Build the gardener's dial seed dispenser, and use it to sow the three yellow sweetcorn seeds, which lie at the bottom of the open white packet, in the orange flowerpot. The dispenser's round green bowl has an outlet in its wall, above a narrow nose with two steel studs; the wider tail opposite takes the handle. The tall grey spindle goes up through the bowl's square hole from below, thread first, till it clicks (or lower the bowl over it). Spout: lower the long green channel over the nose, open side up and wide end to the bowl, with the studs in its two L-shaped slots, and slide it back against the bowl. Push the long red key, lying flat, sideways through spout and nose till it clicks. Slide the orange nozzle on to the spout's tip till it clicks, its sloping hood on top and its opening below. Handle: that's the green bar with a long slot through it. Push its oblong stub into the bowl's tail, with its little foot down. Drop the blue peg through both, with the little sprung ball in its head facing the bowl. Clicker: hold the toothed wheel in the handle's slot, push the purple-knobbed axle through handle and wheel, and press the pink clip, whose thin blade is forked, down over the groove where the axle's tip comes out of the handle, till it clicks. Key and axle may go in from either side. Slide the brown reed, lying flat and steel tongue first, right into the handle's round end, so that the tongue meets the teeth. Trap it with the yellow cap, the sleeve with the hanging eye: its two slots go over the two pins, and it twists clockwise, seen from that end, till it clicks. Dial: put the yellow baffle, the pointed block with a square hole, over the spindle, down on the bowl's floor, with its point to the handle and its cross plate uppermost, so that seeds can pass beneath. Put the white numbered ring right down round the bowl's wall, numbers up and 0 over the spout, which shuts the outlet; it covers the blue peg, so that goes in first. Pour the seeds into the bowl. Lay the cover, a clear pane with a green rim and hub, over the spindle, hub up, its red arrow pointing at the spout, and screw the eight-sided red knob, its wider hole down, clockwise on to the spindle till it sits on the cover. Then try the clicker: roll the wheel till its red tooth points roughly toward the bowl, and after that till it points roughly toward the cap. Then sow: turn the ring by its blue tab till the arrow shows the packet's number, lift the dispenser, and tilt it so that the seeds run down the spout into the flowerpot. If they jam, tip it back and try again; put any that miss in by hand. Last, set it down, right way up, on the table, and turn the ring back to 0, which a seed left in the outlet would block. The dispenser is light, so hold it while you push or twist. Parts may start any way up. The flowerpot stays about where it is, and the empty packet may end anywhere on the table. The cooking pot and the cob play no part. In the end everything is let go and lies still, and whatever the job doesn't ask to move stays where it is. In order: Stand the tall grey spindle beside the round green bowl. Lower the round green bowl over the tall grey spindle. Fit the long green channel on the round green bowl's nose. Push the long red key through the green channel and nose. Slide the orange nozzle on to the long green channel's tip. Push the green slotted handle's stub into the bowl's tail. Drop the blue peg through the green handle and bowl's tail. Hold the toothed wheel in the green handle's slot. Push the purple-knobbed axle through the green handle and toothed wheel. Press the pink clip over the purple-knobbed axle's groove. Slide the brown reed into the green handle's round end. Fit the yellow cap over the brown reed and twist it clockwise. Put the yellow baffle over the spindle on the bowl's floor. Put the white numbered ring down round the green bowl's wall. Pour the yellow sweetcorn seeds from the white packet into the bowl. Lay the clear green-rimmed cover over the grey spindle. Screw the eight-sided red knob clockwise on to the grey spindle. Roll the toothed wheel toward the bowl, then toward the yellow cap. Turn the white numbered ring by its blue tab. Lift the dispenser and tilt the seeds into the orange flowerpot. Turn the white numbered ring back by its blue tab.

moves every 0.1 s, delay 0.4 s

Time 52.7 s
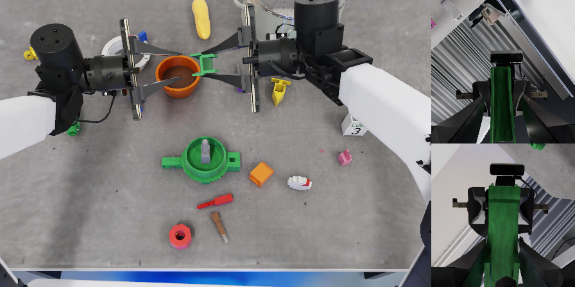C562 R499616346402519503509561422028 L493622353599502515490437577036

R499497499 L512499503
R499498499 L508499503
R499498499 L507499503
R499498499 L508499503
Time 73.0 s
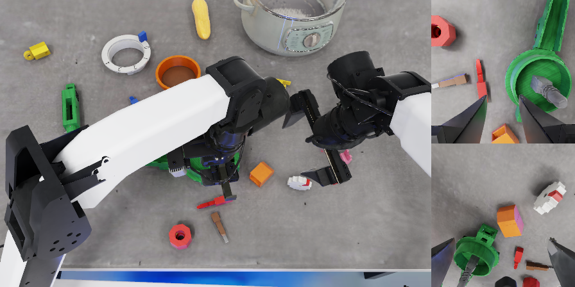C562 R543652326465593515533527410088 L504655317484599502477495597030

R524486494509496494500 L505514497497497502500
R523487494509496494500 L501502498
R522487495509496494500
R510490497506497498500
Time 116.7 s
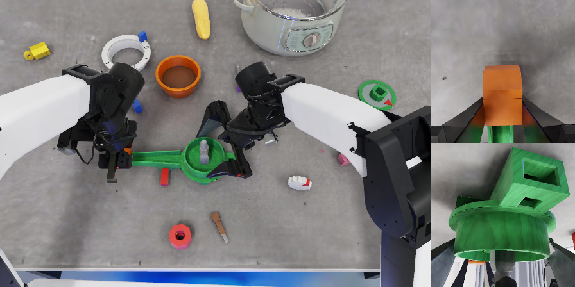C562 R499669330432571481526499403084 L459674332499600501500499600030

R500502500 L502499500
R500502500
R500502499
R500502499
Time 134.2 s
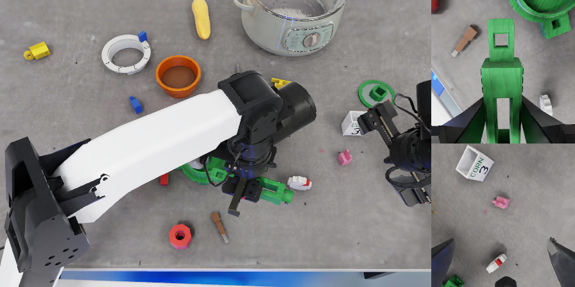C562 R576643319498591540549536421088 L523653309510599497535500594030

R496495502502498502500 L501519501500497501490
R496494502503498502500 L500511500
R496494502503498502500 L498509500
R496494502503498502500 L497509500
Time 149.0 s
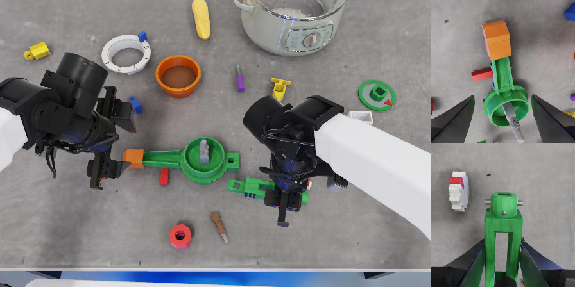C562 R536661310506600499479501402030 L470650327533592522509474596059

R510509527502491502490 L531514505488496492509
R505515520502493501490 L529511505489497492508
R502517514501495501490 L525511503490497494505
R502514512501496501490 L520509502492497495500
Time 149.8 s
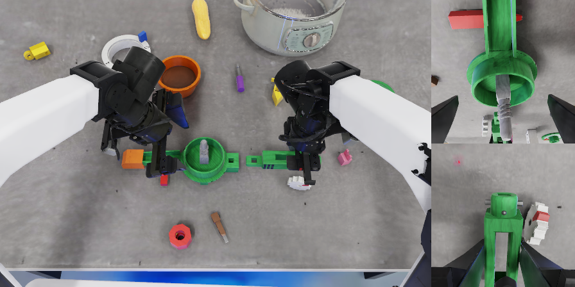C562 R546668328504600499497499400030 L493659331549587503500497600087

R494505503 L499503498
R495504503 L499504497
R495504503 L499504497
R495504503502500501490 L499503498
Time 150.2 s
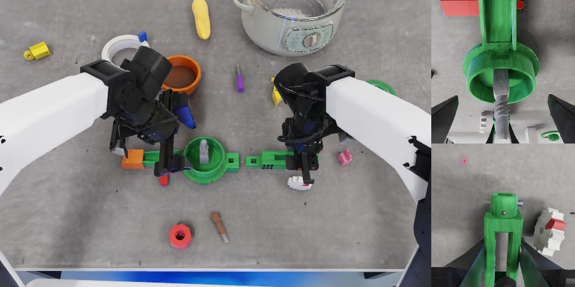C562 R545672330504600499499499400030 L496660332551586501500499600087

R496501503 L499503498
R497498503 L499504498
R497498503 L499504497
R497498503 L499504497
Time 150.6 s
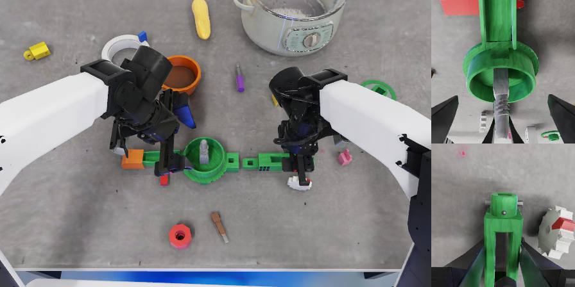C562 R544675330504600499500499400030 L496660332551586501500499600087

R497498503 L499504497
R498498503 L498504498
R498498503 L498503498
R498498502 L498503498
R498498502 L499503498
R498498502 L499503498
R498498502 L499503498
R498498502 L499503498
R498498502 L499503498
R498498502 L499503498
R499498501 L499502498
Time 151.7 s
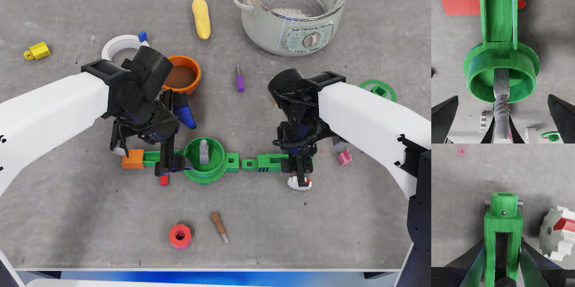C562 R544675330504600500500500400030 L496660332551586501500500600087

L499502499
hold
hold
hold
hold
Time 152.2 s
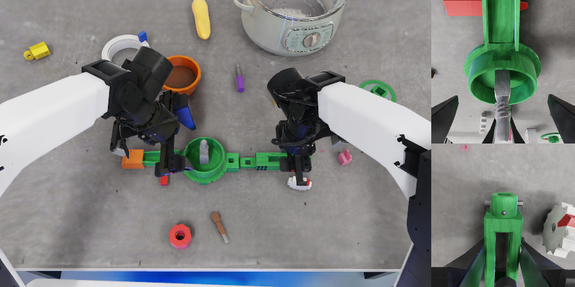C562 R543675331503600501500501400030 L496661332550586500499501600087

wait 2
L504508500
L508513500
L510514500
L509511502
L507509503
L505508502
L504506501
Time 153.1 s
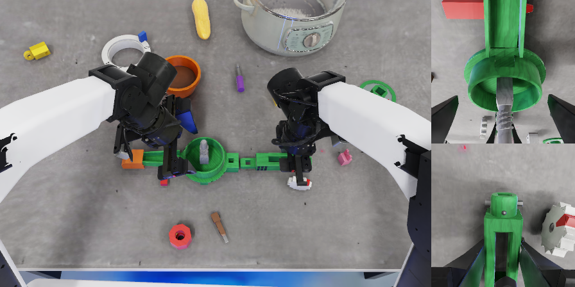C562 R543675330503600501500501400030 L497664331550587499499502600087

L504506501
L505506501
L505507501
L504506501
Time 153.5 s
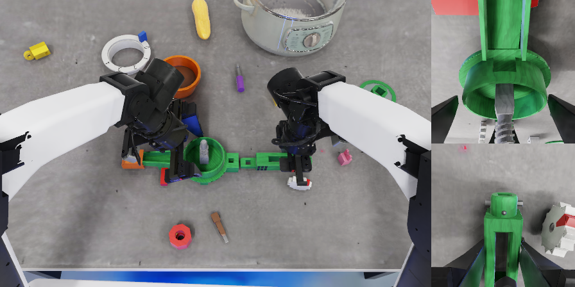C562 R543675330503600501500501400030 L500668331551586499499502600087

L502503501502500500460
L501501501502500500460
L500501500501500500460
L500501500501500501460
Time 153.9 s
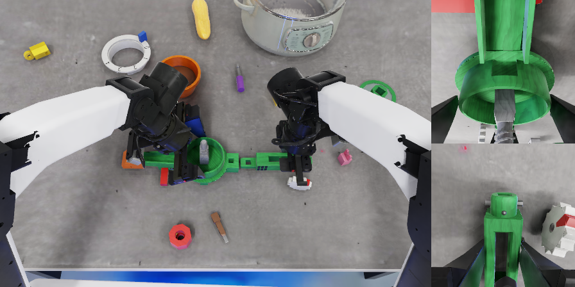C562 R543675330503600501500501400030 L501670331551586498499502600087

L500501500500500501460
hold
hold
hold
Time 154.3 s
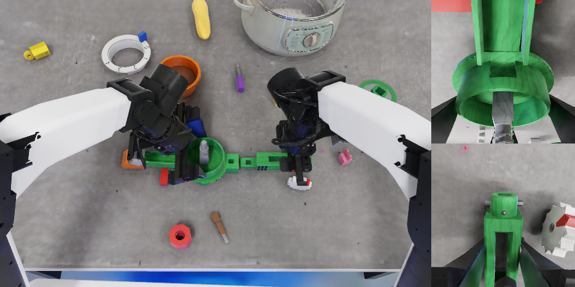C562 R543675330503600501500501400030 L502670331551586499499501600084

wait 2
R500500498500501501490
R500499497
R500500498
R499501499
R499502499
R499502499
R499502499
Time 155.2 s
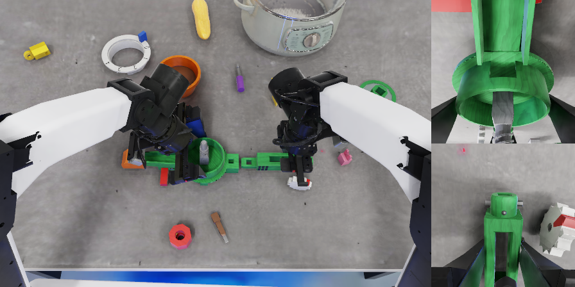C562 R543674330503600501499501400030 L502670331551586499499501600084

R498501499
R498501499
R498501499
R498501499
R498501499
R498501499
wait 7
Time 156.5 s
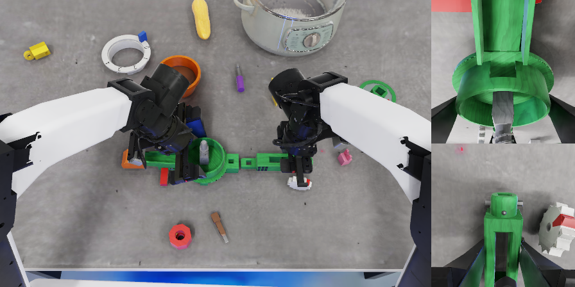C562 R543674330502600501499501400030 L502670331551586499499501600084

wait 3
R498500500
R497501500
R494501500
R493501501
R490500501499501501490
R488500500
R488500499
R490500499
R491500499
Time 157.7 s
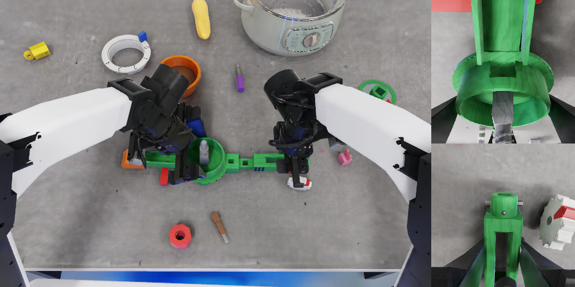C562 R541675330502600501499501400030 L502670331551586499499501600084

R492500500
R492501500
R492501499
R495500499
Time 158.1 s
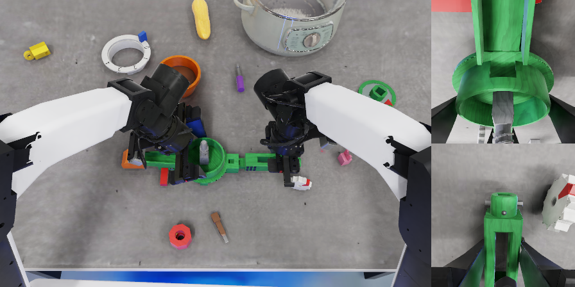C562 R537675330501600501499501400030 L502670331551586499499501600084

R498500500
hold
hold
hold
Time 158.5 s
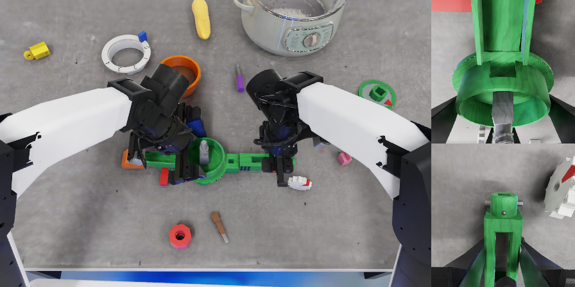C562 R534675330501600501499501400030 L502670331551586500499501600084

hold
hold
hold
R499501500500500501514
R499501500501500501509
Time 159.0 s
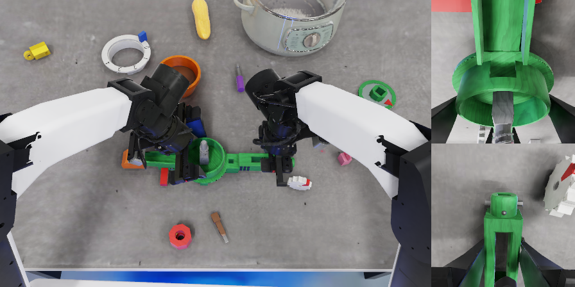C562 R534675330502600500498500400030 L502670331551586500499501600084

R499501500501500500508
R502500499
R503499500
R504500500
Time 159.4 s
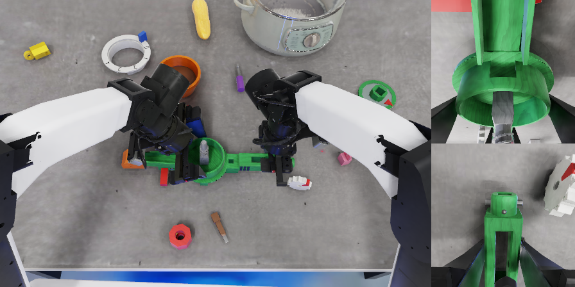C562 R534675330501600500498500400035 L502670331551586500499501600084

R504500500 L500500501500500500514
R503500500 L500500501500500500505
R504500500
R504500500 L502494499
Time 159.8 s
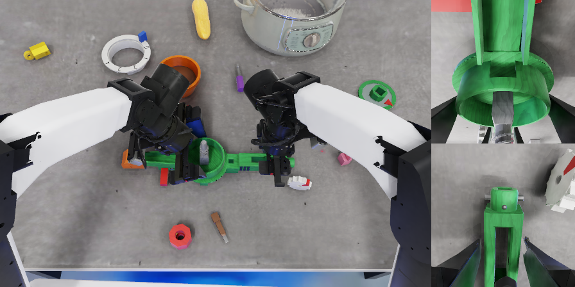C562 R533675330500600500498500400038 L502670331551586500499501600084

R504500500 L503493498500500497500
R503500500 L502494499500500497500
R504484500 L494484498
R504468500 L486473498
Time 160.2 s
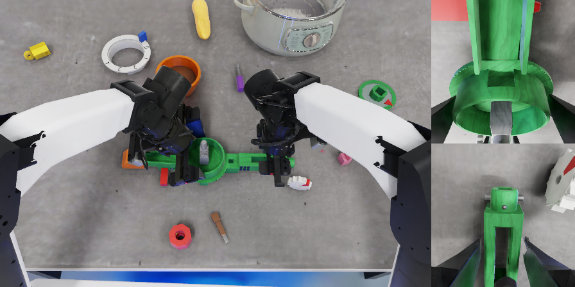C562 R533675330500600500498500400038 L501672332548588500498500600087

R498456502502493500500 L474468496501501501500
R492456502503487500500 L467471493503502503500
R488471501504483500500 L464479491505502506500
R488484502504484499500 L462486491506501507500
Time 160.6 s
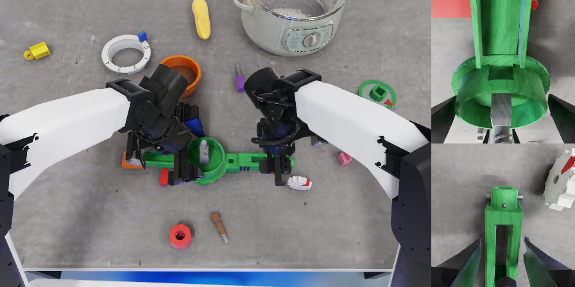C562 R533672330500600501498501400038 L499669332549587502498499600087

R490492504504486499500 L466490492506501507500
R489495506505486499500 L466489493507501507500
R487497506505485499500 L464488492508502508500
R486498507505485500500 L464489492508502508500
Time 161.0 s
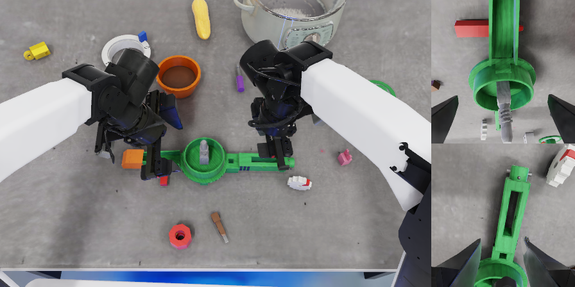C562 R528658332497600506512506401038 L488659330545589506498494600087

R486498508506486500500 L464489493507502508500
R485499509506486500500 L464489493507502508500
R485499509506486500500 L465490492507502508500
R485500509507486499500 L465489492507502509500
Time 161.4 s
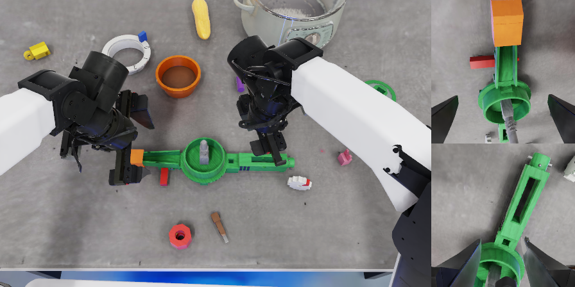C562 R523655333495599510529511405038 L474655328537592515500484599087

R485499509507485499500 L464489492507502509500
R484500509507486499500 L465489492507501509500
R485500510507486499500 L464489492507502509500
R484500510507485499500 L463488492507502509500
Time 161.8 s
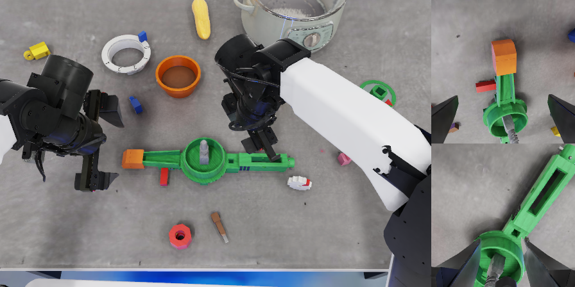C562 R518655335492599514543516411038 L462651326529593523502476597087

R485499510507486499500 L465489492507502509500
R485499510508486498500 L466489492507502510500
R484500510508486498500 L464488492507502510500
R484500510508486498500 L465488493506502510500
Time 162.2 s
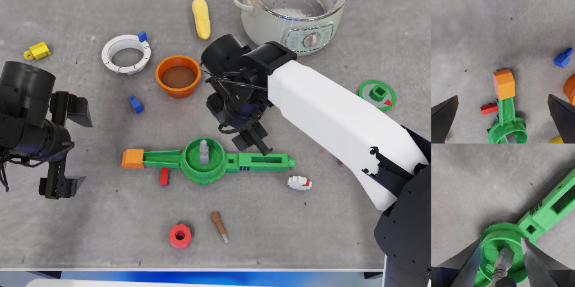C562 R512655338489597520559523422038 L447646323517593532506466594087

R482499511509485498500 L480492495504503506500
R478499512511482497500 L494496498502503502500
R475499513512480497500
R475499514512480497500 L501498500
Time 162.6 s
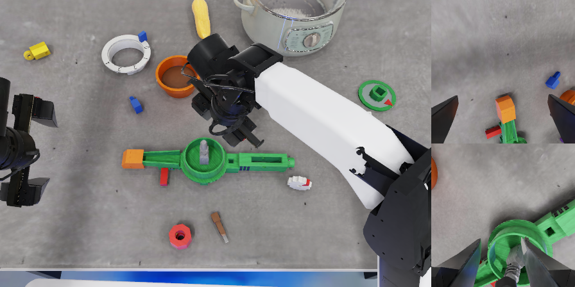C562 R506655340486596525571527436038 L434642321506591540511459591087

R476498515513481496495 L501498500
R476498514513481496495 L501498500
R475499513513481495500 L501497500
R475499514513481495500 L502497500
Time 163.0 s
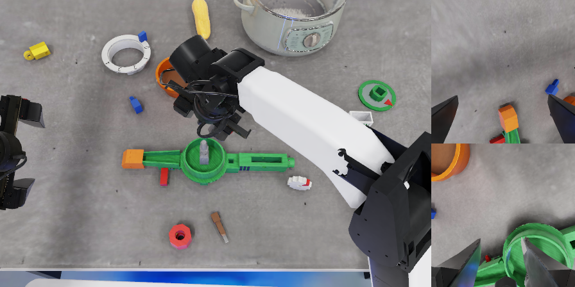C562 R499655343482594531583531453038 L430641320503591542514458590087

R475499514513481495500 L502498500
R476498514514482495500 L502498500
R475498514514482494500 L501498500
R474499514515482494500 L501498500
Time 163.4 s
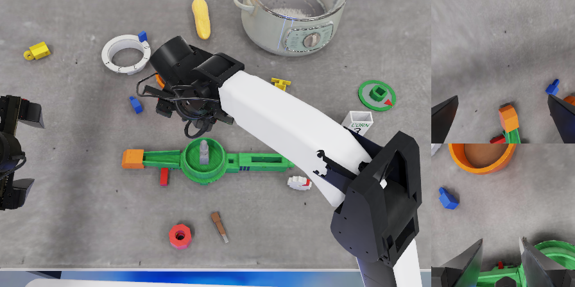C562 R489655347477589539593532481034 L430641320503591542514458590087

R475501514515482493500 L502498501
R476503514515483493500 L502498500
R476507513514483493500 L501498500
R477510512514484494500 L501498500
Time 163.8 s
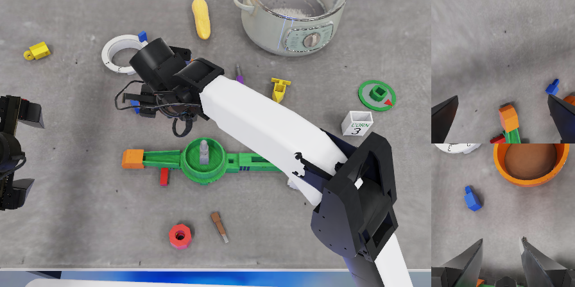C562 R480655351473585546596527508034 L430641320503591542514458590087

R485508510510489496500 L501498501
R490508508508493497500 L501498501
R493511507507495497500 L501498500
R492513506506495498500 L501498500
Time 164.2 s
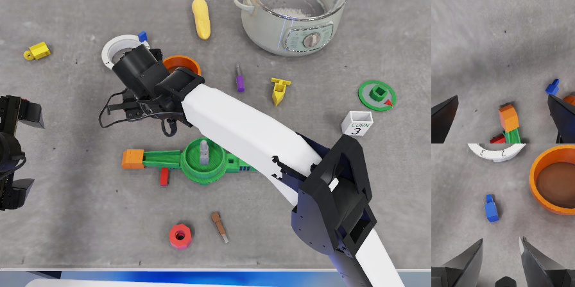C562 R471658355469580552594516532034 L430641320503591542514458590087

R493512505505495498500 L502498500
R494508505505496499500 L502498501
R495507505504497499500 L501498501
R495508504504497499500 L501498500
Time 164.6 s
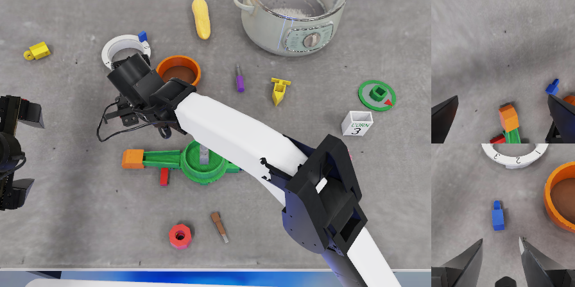C562 R468662357468577555591509541034 L430641320503591542514458590087

R495508504504497499500 L501498500
R495507504504497499500 L501498501
R497504504503498499500 L501498501
R498503503 L501498500
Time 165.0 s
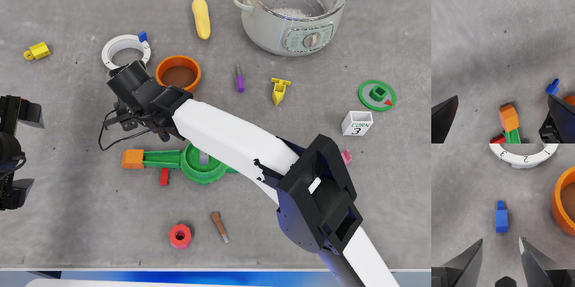C562 R466665358466576556589505546034 L430641320503591542514458590087

R499501503 L501498500
R499501503 L501498501
R498500503 L502498501
R498500503 L502498500
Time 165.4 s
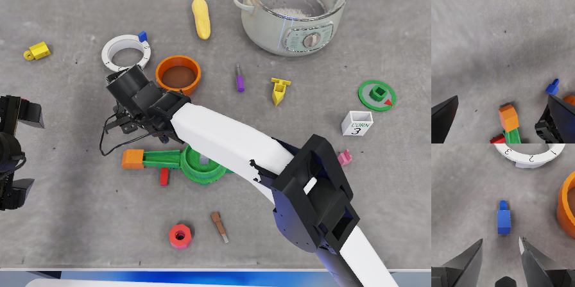C562 R465667358466575557587503548034 L430641320503591542514458590087

R499500503 L501498500
R499501503 L501498501
R499501503 L501498501
R499500503 L501498500
R499500502 L501498500
R499501503 L501498501
R499501503 L501498501
R496508508501499501500 L501498501
R494514513501498500500 L501498501
R495515513 L501498501
R496512511501498500500 L501498500
R495509509501497501500 L501498500
R495509509501497501500
R496507509
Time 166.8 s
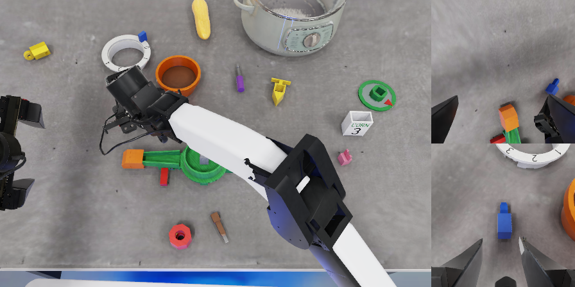C562 R464671360466575557587502549034 L430641320503591542514458590087

R497504507
R496503506
R495504507
R496506507
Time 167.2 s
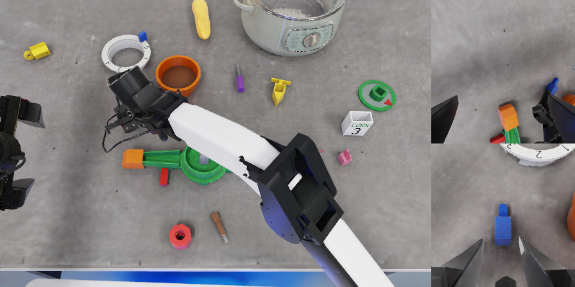C562 R463674363465575556586502551034 L430641320504591542514458589087

R497507506
R498505504
R499503503
R499501503
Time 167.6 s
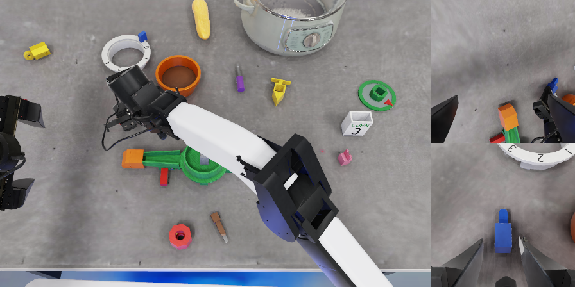C562 R462675364464575556586503551034 L430641320504590542514457589087

R499501503
R500502503
R500502502
R500502502
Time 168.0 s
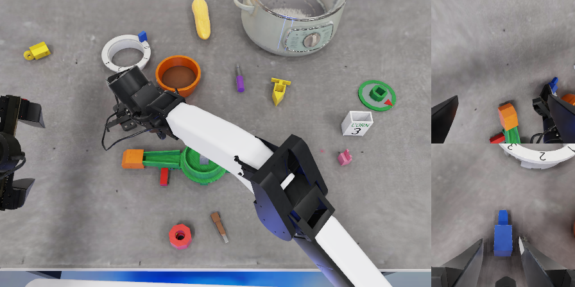C562 R462677365464575556586502551034 L430641320504590543514457589087

R500502502
R500502502
R500502502
R499501502
R499500502
R499500502
R498501503
R498501503
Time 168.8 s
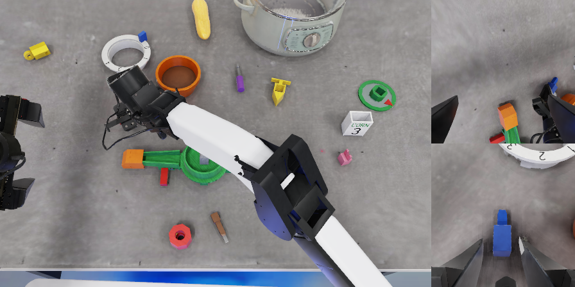C562 R462677365464575556586502552034 L430641320504590543514457589087

R498501503
R499501502
R499501502501500500466
R500501502500500500466
R500501502500500500480
R500501501500500500486
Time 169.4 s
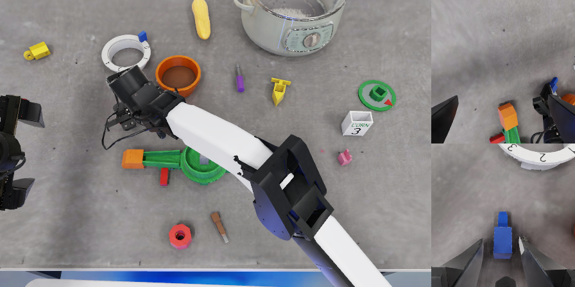C562 R462677366464575556586502552034 L430641320504590543514457589087

R499501501501500501486
R499501502501500500486
hold
hold
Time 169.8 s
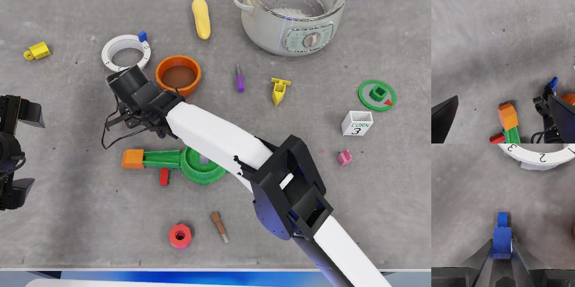C562 R462677366464575556586502552016 L430641320504590543514457589087

hold
hold
R501485500500500501490
R501468500
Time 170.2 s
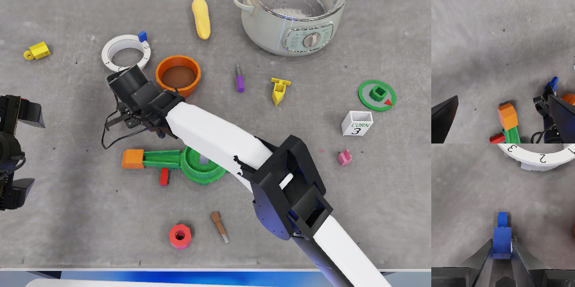C562 R461677366464575556586502552016 L430641320504590543514457589087

R504451498496504505490
R506441496493508510490
R511450493489511512490
R513460491486512513490
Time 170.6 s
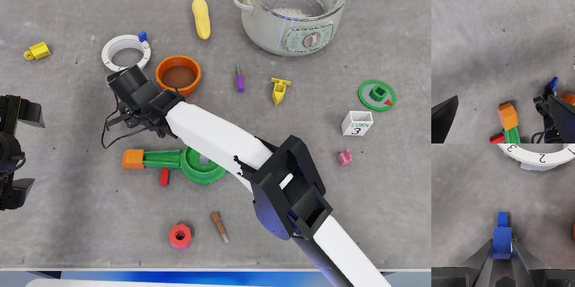C562 R462676366465575556586502552016 L430641320504590543514457589087

R515473489485513513490
R516479489485513513490
R516484489486513513490
R516488489486513513490
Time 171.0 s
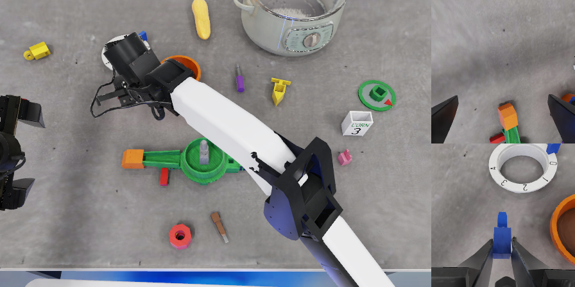C562 R463658365462575554589513544016 L430641320504590543514457589087

R515491489486514513490
R515491489487514514490
R516493489486514513490
R516493490486514513490
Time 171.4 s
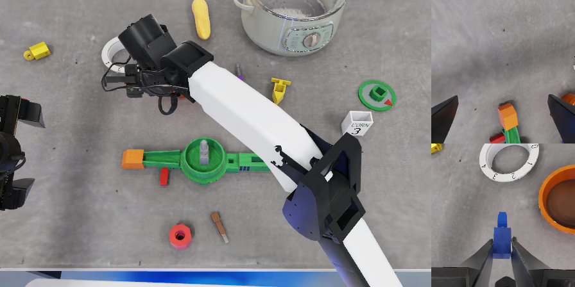C562 R470650360459578546591535523016 L430641320504590543514457589087

R516494490486514512490
R516494489486514512490
R516494489486514512490
R517494490486514511490
